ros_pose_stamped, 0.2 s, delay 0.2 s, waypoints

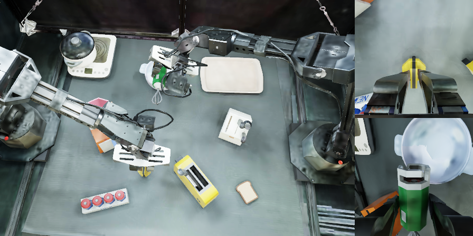R 181 53 116, -6 49 -87, -3 -87 -49, 38. L -98 76 44, -2 0 -100, 1 -100 0, 10. Camera -305 -25 877, 41 1 -91, 7 -100 2
right_pose: {position: {x: 0.1809, y: 0.0529, z: 0.1158}, orientation: {x: -0.967, y: 0.007, z: 0.034, w: 0.251}}
right_gripper: {position: 0.0378}
left_pose: {position: {x: -0.0983, y: 0.0758, z: 0.0438}, orientation: {x: -1.000, y: -0.006, z: 0.012, w: 0.002}}
left_gripper: {position: 0.0096}

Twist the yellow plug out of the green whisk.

right_pose: {position: {x: 0.1810, y: 0.0529, z: 0.1157}, orientation: {x: -0.967, y: 0.006, z: 0.035, w: 0.253}}
right_gripper: {position: 0.0000}
left_pose: {position: {x: -0.0980, y: 0.0751, z: 0.0347}, orientation: {x: -1.000, y: -0.005, z: 0.012, w: 0.002}}
left_gripper: {position: 0.0000}
